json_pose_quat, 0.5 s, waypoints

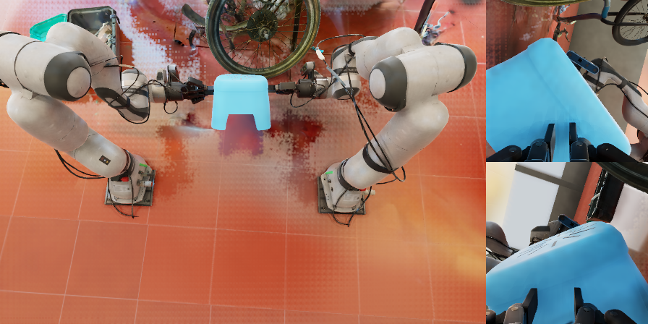R 317 -125 224, -5 100 -1, 31 1 -95, 41. L 301 114 222, 9 -100 -2, 25 0 97, 18. Camera -228 -28 1201, 23 0 -97, 4 -100 1
{"right": {"position": [0.317, -0.125, 0.224], "rotation": [0.698, -0.699, -0.129, -0.092], "gripper": 0.041}, "left": {"position": [0.301, 0.114, 0.222], "rotation": [0.696, 0.705, 0.123, -0.056], "gripper": 0.018}}

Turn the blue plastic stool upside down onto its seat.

{"right": {"position": [0.311, -0.112, 0.230], "rotation": [0.662, -0.674, 0.207, 0.256], "gripper": 0.040}, "left": {"position": [0.299, 0.102, 0.228], "rotation": [0.587, 0.569, 0.432, -0.382]}}
